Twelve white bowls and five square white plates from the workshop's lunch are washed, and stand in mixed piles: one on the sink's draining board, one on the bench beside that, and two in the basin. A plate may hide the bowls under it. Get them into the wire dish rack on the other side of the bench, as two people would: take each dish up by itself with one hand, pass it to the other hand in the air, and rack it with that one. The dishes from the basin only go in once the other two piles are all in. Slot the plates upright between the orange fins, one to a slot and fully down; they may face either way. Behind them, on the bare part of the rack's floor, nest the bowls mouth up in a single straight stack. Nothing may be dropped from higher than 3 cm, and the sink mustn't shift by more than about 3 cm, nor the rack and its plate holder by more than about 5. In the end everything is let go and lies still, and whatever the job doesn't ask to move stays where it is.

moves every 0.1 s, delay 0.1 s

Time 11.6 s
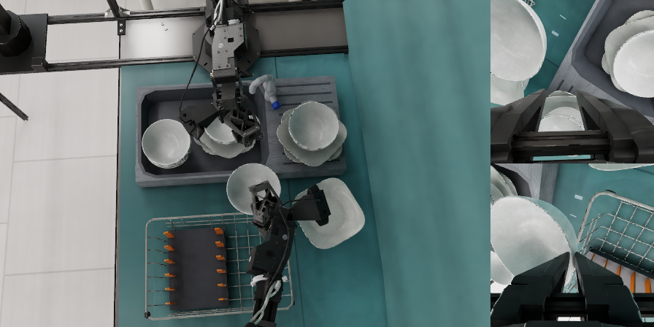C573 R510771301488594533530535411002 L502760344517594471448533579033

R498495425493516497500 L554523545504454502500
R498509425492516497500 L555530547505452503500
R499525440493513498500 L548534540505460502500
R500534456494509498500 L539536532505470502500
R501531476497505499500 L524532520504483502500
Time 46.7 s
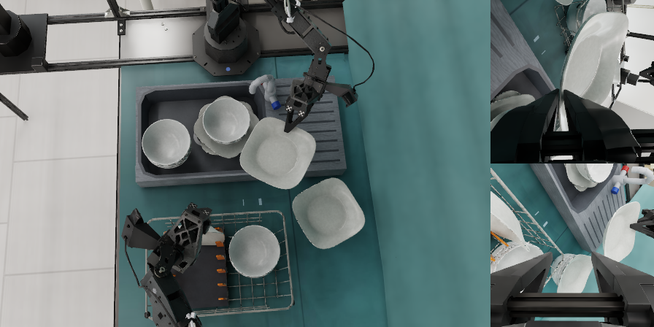C573 R480753298537568563535427559041 L524767349464563432472423443003

R524490522506516494500 L474472462496520501497
R517496515503509496500 L482478475497514501497
R508497508502503498500 L491484487497506500497
R504496504 L496487493497503500497
R502495502 L498489496497501500497
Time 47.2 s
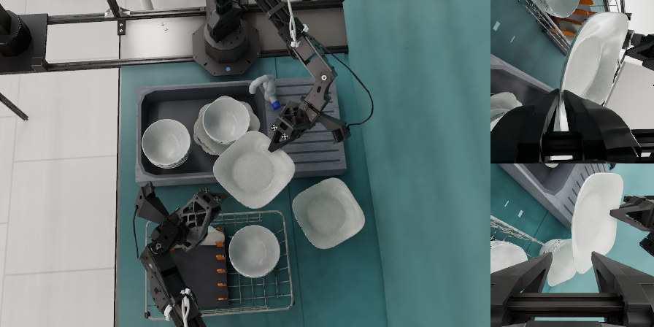C573 R488751305552562559540421548041 L516761336447563442459422452003

R502495501 L497489496497500501497
R502495501 L497489497497500501497
R502495501 L497489497497500501497
R502496501 L497490497
R501497500 L497492498
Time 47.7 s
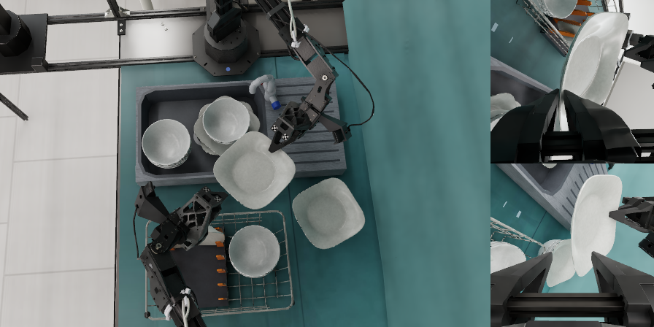C573 R488751305553561559539421547042 L516760336447562442460421453003

R501498500 L498494499
L499496500
L499496500
L500497500
L500498501
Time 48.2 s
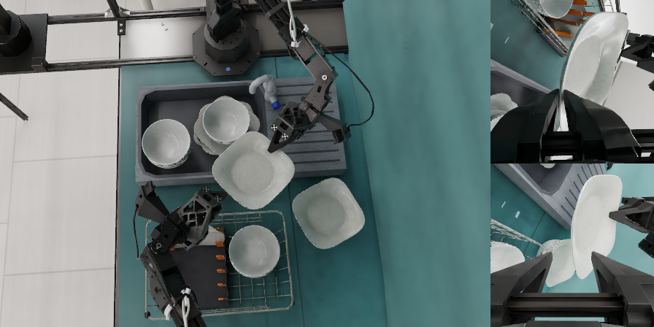C573 R488750305553561559539421547042 L515759335447561441460421454003

hold
hold
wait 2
R503504505497503501500
R506508510494506501500
R513516516494505500500
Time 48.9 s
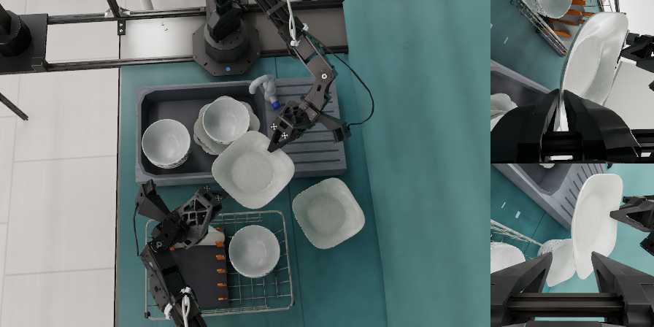C573 R489750306553562558541422546042 L515758335447561441460421454003

R516520518496502499500
R514516516
R510511512
R504508507499499499491
R501506503498499499491
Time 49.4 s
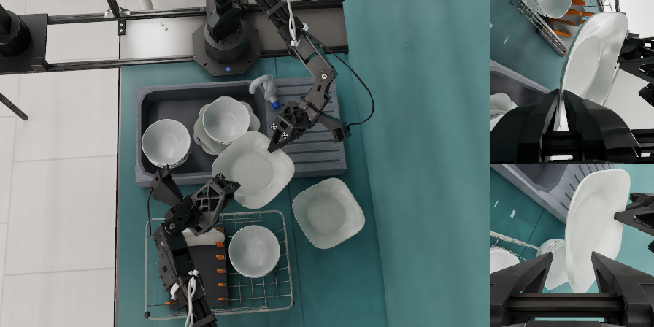C573 R495755312555564553544423547040 L515758335447561441460421454003

R499505502498499499484
R500505501498499499488
R500505502499499499483
R500504501499499499488
R500504501499499499482
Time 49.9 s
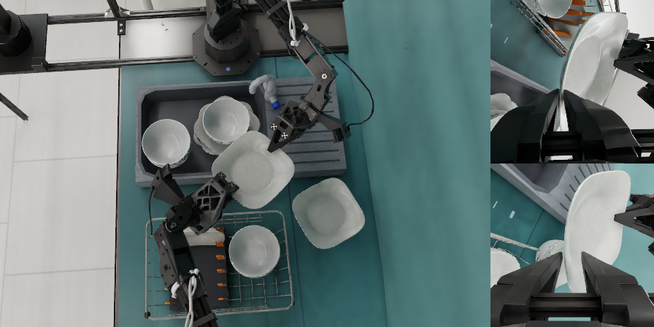C573 R495755312555564554543423547016 L515758335447561441460421454003

R500503500499500499487
R501502501 L499501499
L498501498
L499501499
L499501499
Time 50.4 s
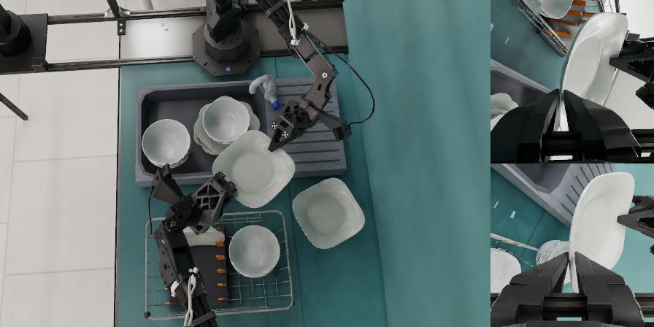C573 R494756313556564553543423548003 L516758336447561441460421454003

L499501499
L499501499
L498501499
L499501499
L499500499500501500532
L499500500500501500532
L502499502500500500522
L506498504
R499497497499503502498 L510494509
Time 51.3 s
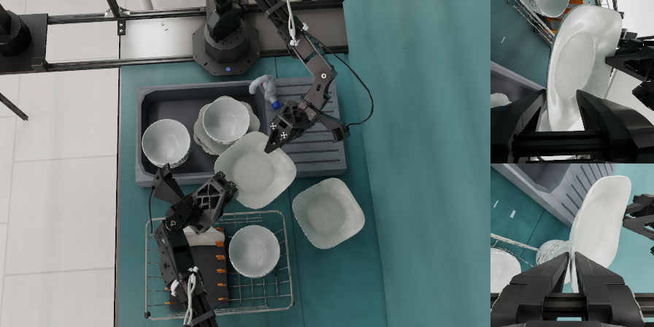C573 R495757313556564553542423548003 L514758335446560441460420455033

R497495495497507504498 L513490513
R492489491494517509498 L520485519
R488485488492525513498 L525481522501498498500
R483481482490535519498 L526486520502492497500
R480477478491542524498 L526494516504486497500
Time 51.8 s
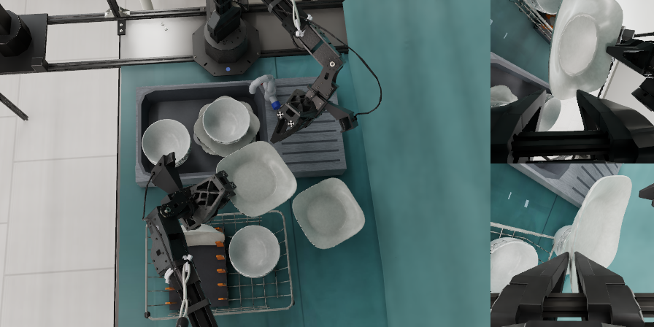C573 R493754309558574533561433542003 L519752340446560441460420455033

R479475476493545528498 L525507508506478496500
R479476476496546529498 L523519503508472496500
R477478477500545529498 L522530498510466496500
R476481477503544529498 L519535494510463496500
R476484478508543529498 L515537492511465497500
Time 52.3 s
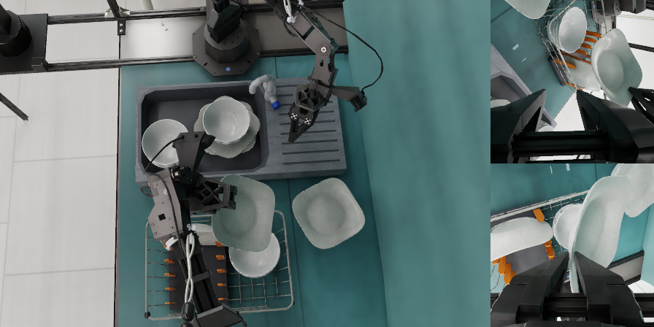C573 R484747299532595495594468485003 L528755340476567430480425437033

R475484477512542529498 L515535493510468497500
R477484476517542527498 L515531495509472497500
R476488476520542524498 L516529497509475497500
R476494476523542521498 L515529497509477498500
R476498477525541518498 L514532496509479499500
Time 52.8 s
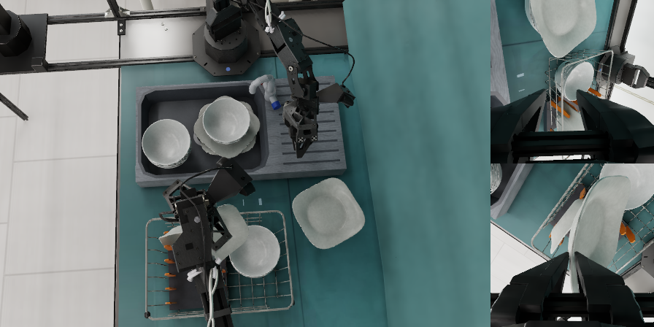C573 R476743291494599510563512423003 L533765336509574433514432428033

R476503479526535514498 L514534495509482499500
R478508481526531510498 L515534495509484499500
R483513486523523506498 L515532494508487498500
R487517490520515503498 L515528492506490497500
R492517494515507501498 L513521492504494497500
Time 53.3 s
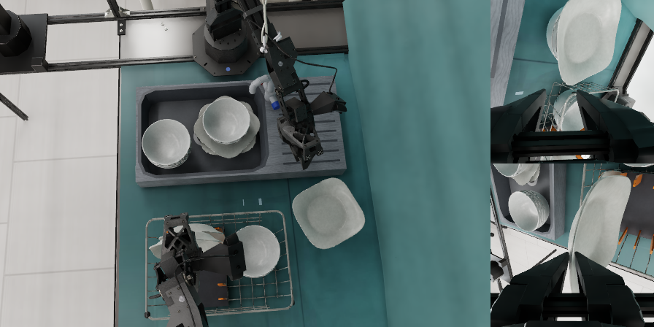C573 R468746284495586550510551414003 L536776332524580444536440429033

R495516497511502500498 L512516494503497497500
R497509498506500500498 L509510496502499498500
R497504499 L508506499
R496501499 L507505500
R496501499 L506504501
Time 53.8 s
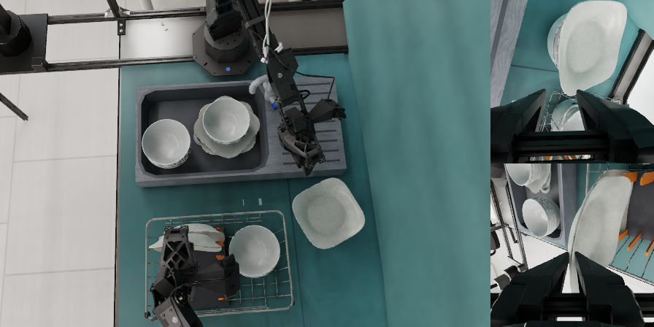C573 R468751283498579561504561421003 L538780330526580446539440430033

R495500498 L507504501
R495500498 L507504501
R497500499 L505503501
R498500500 L504502501
L503501501
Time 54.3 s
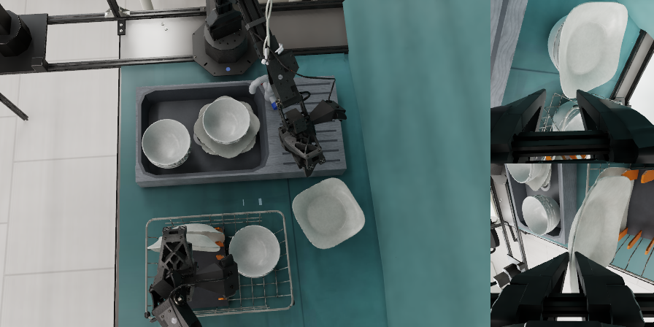C573 R467751283497579561505561421003 L539781330527581447538441429033

L502500501
L502500501
hold
hold
hold
hold
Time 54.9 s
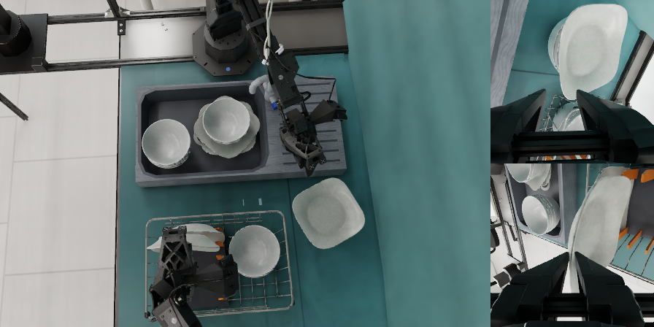C573 R466751283497579561505561421003 L539781330527581448537441429033

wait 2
R501506503497496498498 L503507499
R502511507494493497498 L506514499501499500500
R504530507494495497498 L510526490
R504544505497499499498 L512536482
R501551501497500499498 L512533480
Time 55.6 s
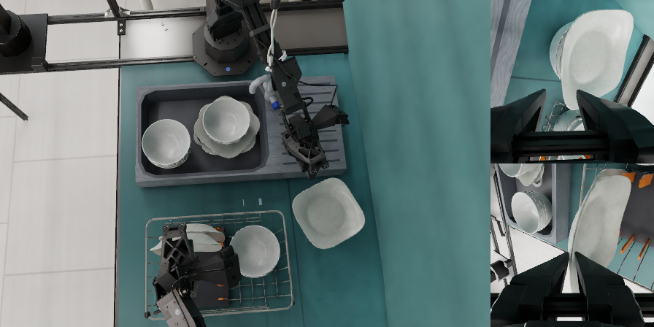C573 R467757284495582557513557419003 L542788328528581448538441428033

R501552499497500499498 L511526481
R502542500497500499498 L508515487
R502532501497501499498 L506508491
R503521502497502499498 L503503496500500500493
R502515502 L502500498500500500493
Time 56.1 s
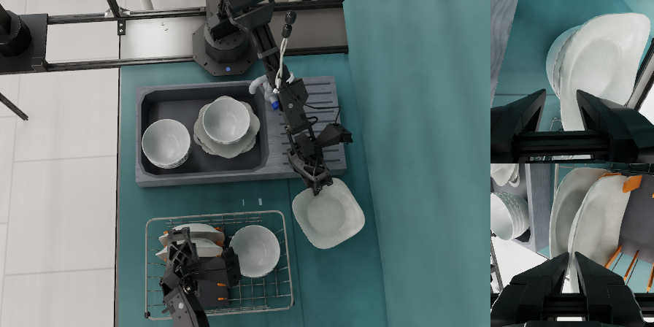C573 R467774284495584554514554417003 L545797321528581449538442428032

R501510501 L501499499500500500488
R501507500 L500499500500500500491
R501506500499500500514 L499499500500500500488
R500506499499500500514 L499499500500500500492
R501505500499501500511 L499500500500500500484
